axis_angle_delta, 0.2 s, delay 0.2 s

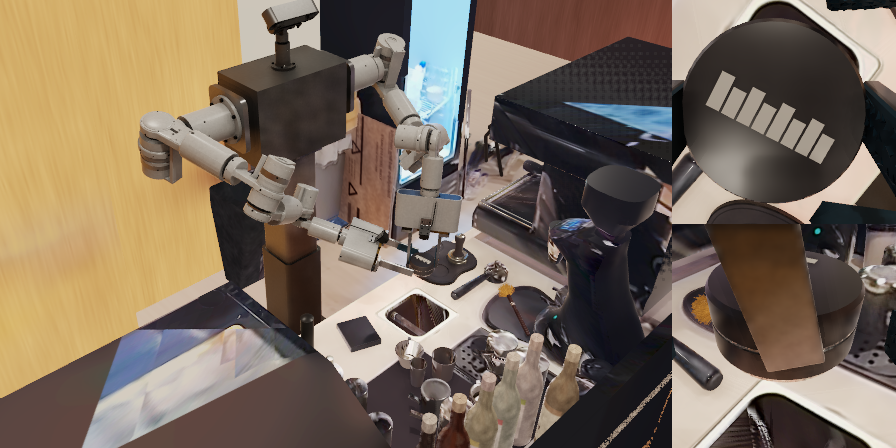R 468 32 178, 79 56 -25, 58 -82 1, 84. L 495 48 188, 14 -19 -97, -81 -58 0, 62. Base. Camera 1412 -1076 1282, -61 55 -56, 67 74 0

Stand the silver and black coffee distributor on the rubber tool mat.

right position: 1.8 1.2 -0.1; rotation: 0.43 0.57 -0.70 0.1; gripper: 8.3
left position: -0.1 -0.2 0.1; rotation: -0.15 -0.27 -0.95 0.3; gripper: 2.1
base: 0.0 0.0 0.0
